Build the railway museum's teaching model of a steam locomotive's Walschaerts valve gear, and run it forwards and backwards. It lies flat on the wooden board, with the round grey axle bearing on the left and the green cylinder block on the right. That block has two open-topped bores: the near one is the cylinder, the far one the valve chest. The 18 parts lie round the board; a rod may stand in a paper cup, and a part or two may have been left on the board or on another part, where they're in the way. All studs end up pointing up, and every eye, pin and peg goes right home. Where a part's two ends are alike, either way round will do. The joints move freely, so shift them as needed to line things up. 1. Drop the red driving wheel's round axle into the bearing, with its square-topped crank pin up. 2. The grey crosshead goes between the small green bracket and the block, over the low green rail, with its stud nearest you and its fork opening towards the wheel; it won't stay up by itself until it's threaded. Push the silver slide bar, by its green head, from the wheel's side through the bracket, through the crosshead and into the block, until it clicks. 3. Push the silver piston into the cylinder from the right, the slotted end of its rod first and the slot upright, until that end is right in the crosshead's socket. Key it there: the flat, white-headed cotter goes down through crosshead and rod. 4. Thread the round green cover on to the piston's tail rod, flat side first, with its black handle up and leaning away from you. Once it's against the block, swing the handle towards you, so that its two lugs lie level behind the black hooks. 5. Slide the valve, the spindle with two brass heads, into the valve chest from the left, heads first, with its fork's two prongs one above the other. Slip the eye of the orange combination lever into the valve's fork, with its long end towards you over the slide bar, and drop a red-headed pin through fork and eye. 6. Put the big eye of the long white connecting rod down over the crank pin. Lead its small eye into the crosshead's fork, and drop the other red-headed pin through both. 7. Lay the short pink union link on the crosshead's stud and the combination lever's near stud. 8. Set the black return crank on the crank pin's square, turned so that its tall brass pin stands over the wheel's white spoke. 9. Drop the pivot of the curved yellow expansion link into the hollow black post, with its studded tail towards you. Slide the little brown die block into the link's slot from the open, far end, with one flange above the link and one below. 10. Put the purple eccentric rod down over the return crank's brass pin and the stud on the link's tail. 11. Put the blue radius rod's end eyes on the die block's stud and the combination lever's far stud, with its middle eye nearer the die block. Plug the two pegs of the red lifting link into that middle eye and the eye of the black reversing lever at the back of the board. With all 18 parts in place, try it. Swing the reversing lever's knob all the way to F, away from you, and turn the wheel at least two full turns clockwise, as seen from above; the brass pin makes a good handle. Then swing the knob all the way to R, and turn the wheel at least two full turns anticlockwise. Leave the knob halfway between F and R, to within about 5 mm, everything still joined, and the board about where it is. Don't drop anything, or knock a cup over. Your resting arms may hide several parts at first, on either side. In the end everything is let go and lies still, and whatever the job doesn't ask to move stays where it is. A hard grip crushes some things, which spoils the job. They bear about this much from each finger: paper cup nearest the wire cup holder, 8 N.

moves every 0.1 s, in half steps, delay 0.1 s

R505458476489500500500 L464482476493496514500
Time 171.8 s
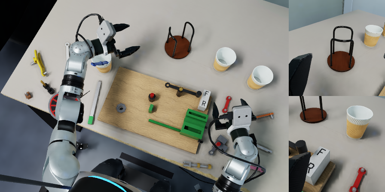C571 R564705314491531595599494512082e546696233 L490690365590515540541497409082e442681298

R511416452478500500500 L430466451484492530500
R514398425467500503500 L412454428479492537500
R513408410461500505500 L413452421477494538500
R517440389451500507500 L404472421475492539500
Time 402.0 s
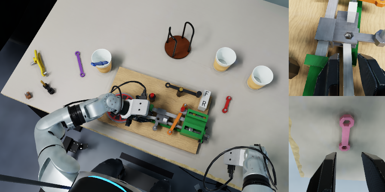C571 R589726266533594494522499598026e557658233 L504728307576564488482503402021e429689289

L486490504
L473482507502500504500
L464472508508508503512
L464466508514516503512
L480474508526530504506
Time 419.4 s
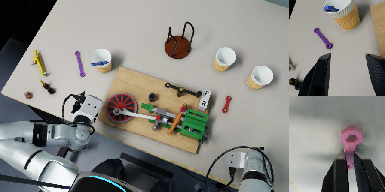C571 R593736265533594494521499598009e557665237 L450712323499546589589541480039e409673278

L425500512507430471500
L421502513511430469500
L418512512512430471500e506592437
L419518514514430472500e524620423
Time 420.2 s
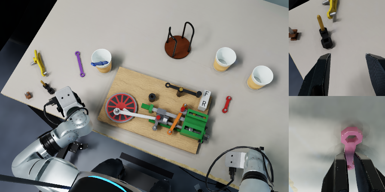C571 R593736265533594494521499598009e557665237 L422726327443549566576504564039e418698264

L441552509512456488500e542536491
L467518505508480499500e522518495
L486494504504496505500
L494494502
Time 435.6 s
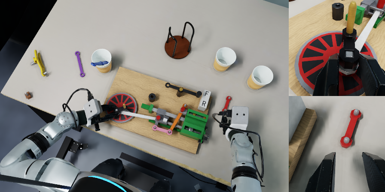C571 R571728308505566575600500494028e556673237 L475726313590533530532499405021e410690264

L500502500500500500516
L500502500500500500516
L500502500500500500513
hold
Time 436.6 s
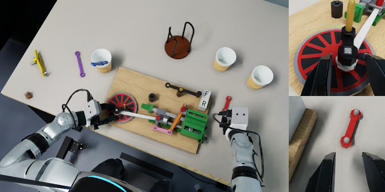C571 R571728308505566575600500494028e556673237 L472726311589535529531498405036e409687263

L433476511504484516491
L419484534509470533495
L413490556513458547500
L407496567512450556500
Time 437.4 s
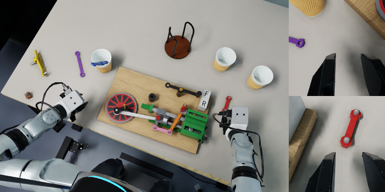C571 R571728308505566575600500494028e556673237 L439725329532567567563538432028e404671266

L388506559509446563500e514520540
L382516549505444565500e522540543
L376518545504442568500
L372520540501442569500
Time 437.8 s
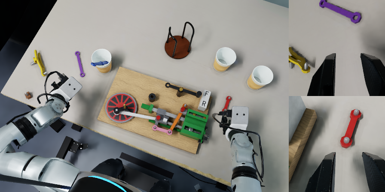C571 R571728308505566575600500494028e556673237 L425725339492566575565560454028e407675273

L369518539501444571500
L403510521499462550500
L441502503497482529500
L471494497499494513500
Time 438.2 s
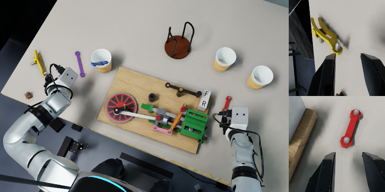C571 R571728308505566575600500494028e556673237 L410728344457560568554577466028e413682280

L486490502503498507500
L489488505504498505500
L489490505504498505500
L491492504
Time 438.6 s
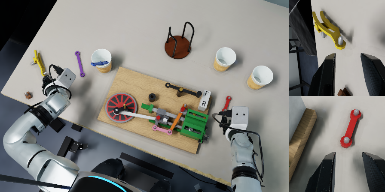C571 R571728308505566575600500494028e556673237 L409728344456559568553578467028e413682280

L493492503
L498496501
L499498503
L500498500
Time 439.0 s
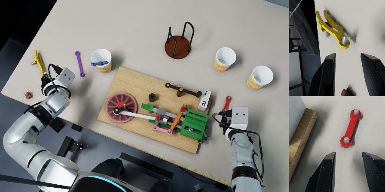C571 R571728308505566575600500494028e556673237 L408727344455557569552579468028e413682280

hold
hold
hold
hold
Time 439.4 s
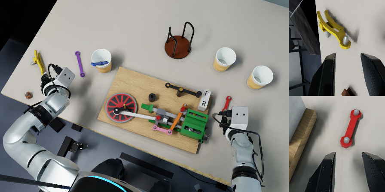C571 R571728308505566575600500494028e556673237 L408727344455557569553579469026e414682280

L491514510502500499492
L484524520506498498492
L484522520
L488518518
L488516518503502501500
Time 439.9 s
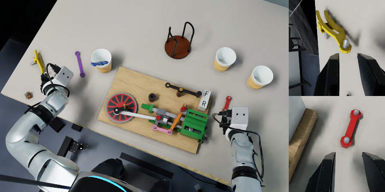C571 R571728308505566575600500494028e556673237 L406730347455556570554579471020e415683281

L490518517
L491516515
L493512514
L494512511
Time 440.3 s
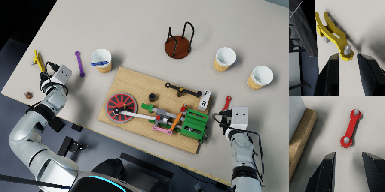C571 R571728308505566575600500494028e556673237 L404732350455555570554580472020e417685282

L496512510
L496510510
L496510510
L498508505500502500494
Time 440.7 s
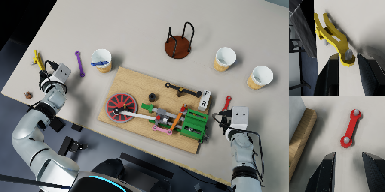C571 R571728308505566575600500494028e556673237 L403733352455555570554580472019e418685283

L501506502500502500494
L503504501
hold
hold
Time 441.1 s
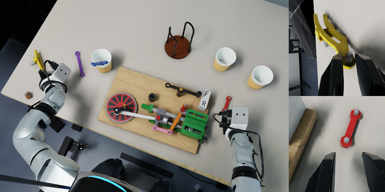C571 R571728308505566575600500494028e556673237 L402734352455555571554580472015e418685283

hold
L503502501500500500484
L503500501500500500484
L501500502500500500493
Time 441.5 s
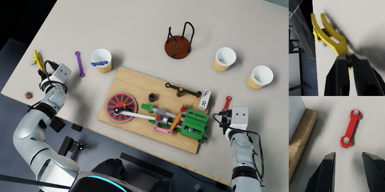C571 R571728308505566575600500494028e556673237 L403734352455555571553580472007e418685283

L500500500500500500493
L500500500500500500493
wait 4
L502480499
L504460498
L528432488502502490493
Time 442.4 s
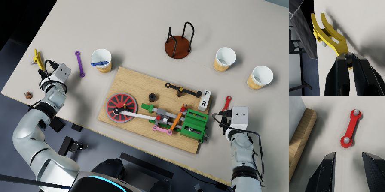C571 R571728308505566575600500494028e556673237 L403730352456555571553580471007e416683282

L550416479506504482493
L575402473508508473493
L587396470511510469493
L597396468512512467493
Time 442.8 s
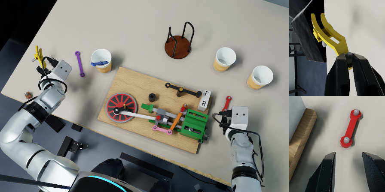C571 R571728308505566575600500494028e556673237 L415714347466557575562573472007e412678280

L604402463513512464493
L614428457515514459493
L619454448515516457493
L623472447516516456493e520542500
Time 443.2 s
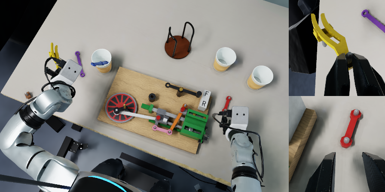C571 R571728308505566575600500494028e556673237 L433704340484557581575560473007e413681279

L625482446515518459493e515526500
L630496442510518457493
L634506438506518456493
L633502438505518459493
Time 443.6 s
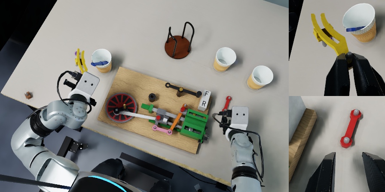C571 R571728308505566575600500494028e556673237 L459701330509549587587539469007e419689281

L631504439502520462493e552534522
L629510440500520463493e558536515
L627516441501518465493
L627530441501518465493
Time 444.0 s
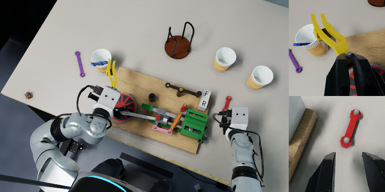C571 R571728308505566575600500494028e556673237 L480703321528545584589520459007e428697281

L620538444501518467493
L615550448502518469493
L615556448504518468493
L576536464504512479493
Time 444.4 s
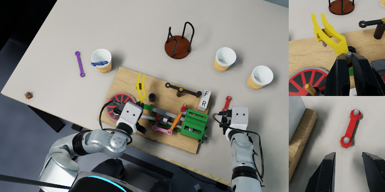C571 R571728308505566575600500494028e556673237 L500711313544538581587502451007e438705275

L536514478504508490493
L512498488502504495493
L509498490
L507500491
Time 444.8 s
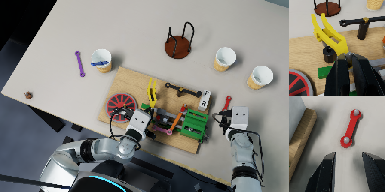C571 R571728308505566575600500494028e556673237 L504713311547534581586501450007e440707272

L506500489
L505498491
L504498494
L501498497
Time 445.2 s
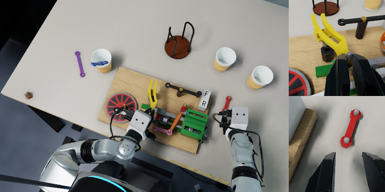C571 R571728308505566575600500494028e556673237 L505713310548534581586500449007e440707272

hold
hold
hold
hold
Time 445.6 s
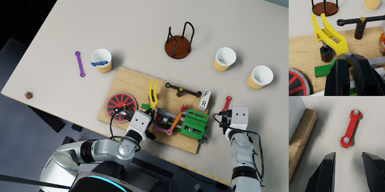C571 R571728308505566575600500494028e556673237 L505713310549534580586499448007e440707272

L500506500496502502493
L498510501494504500493
L498510501
L498504501
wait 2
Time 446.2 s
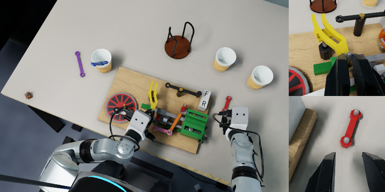C571 R571728308505566575600500494028e556673237 L505714310550536579585498447007e439707272

hold
L499504503
L499506503500498500493
L499508503
L499510503
L500514500
L500518500
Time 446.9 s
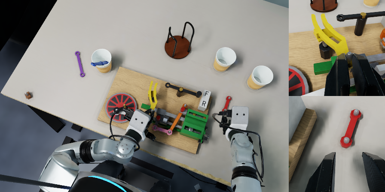C571 R571728308505566575600500494028e556673237 L505715310550536579585497448007e439707271

L500516500
L499518498
L501520497
L501520497
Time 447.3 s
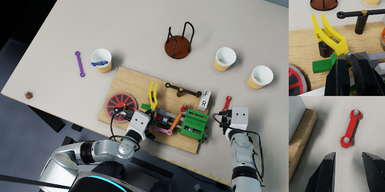C571 R571728308505566575600500494028e556673237 L505718310549536579585497448007e438707271

L499520498
L499520498
L499516498
L499514498
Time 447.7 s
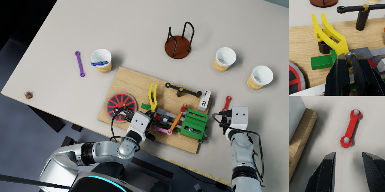C571 R571728308505566575600500494028e556673237 L505720311549536579585497448007e438707270

L499512498
L501508497
L501506497
L499504498
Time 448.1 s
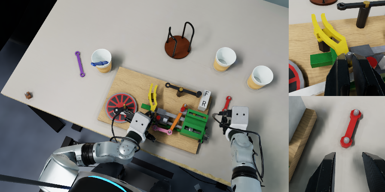C571 R571728308505566575600500494028e556673237 L505721311549536579585497448007e438707270

L499504498
L499504498
hold
hold
hold
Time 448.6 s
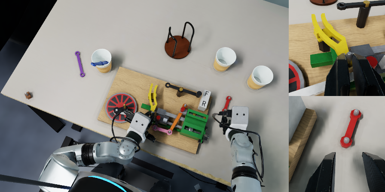C571 R571728308505566575600500494028e556673237 L505721310549536579585498448008e438707270

hold
L499502498501500502514
L499502498501500502513
L500500500500500500509
L499496503
L499496503
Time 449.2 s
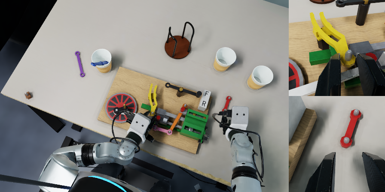C571 R571728308505566575600500494028e556673237 L505722310550536579585498447018e437707269

L499496503
L492488490
L482482477499498498500
L463480468499504507509
L450482462500512515509
L425488481499528535505
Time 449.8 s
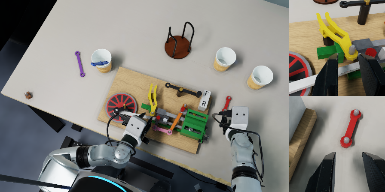C571 R571728308505566575600500494028e556673237 L498719306549538578584502446026e430703270

L408492502501540549500
L396496515500546558500
L398496516497546555500
L399496518497544555500
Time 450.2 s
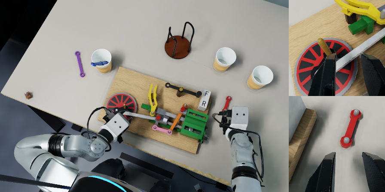C571 R571728308505566575600500494028e556673237 L476720308550559564557532425027e414680275

L400492520499544555500
L404490525501544554500
L405486533504546552500
L408484538505548550500
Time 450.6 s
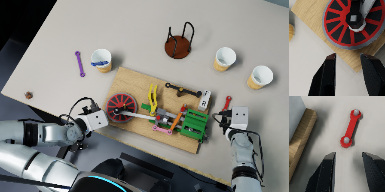C571 R571728308505566575600500494028e556673237 L455720311539578550518546413027e411652276

L407486537505548550500
L392496532503544553500
L374502531502542562500
L360506528501540569500
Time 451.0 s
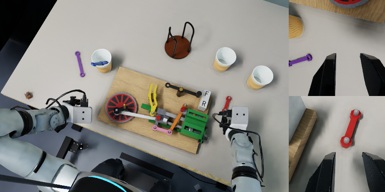C571 R571728308505566575600500494028e556673237 L439718316528587541477548415027e416639275

L355506526501540571500
L356504529503542570500
L360502532505544569500
L362504538507544569500
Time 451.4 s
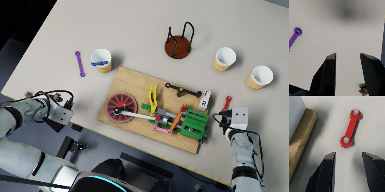C571 R571728308505566575600500494028e556673237 L417721319503593536440531427027e414641274

L365506541507546569500e477534503
L367506545509546570500e473544503
L358508539507546573500
L393502523504526552500
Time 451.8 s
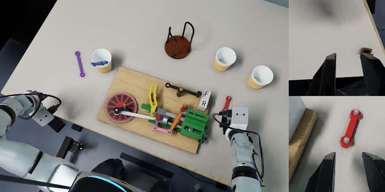C571 R571728308505566575600500494028e556673237 L398726324482590541414506449027e411647275

L436486518506512530500
L471480514505502513500
L477484512506498508500
L479484511505496507500
